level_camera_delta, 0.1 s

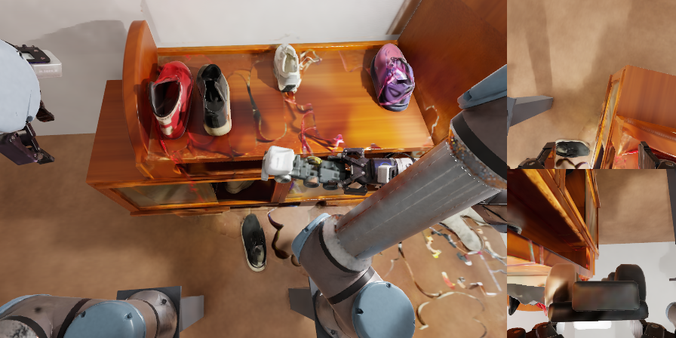R 240 699 313, -97 20 10, -10 0 -99, 72. L -372 429 250, -4 100 -1, -28 0 96, 87. Camera 1420, 2 91 41, 100 -2 0

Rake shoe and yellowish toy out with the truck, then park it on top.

R508518486500502499460 L500500500500500500501
